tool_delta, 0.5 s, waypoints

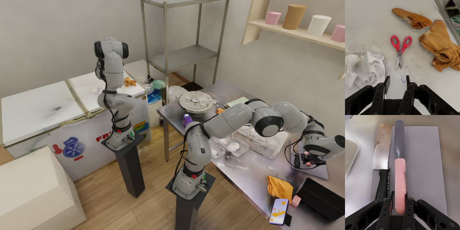R 880 1024 697, 13 95 29, 91 0 -41, 26. L -601 951 1571, -7 94 32, 96 -2 27, 42. Camera 1066, 0 66 75, 100 0 0

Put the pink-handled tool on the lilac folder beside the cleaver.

R497505518501502500474 L512497506500500502501
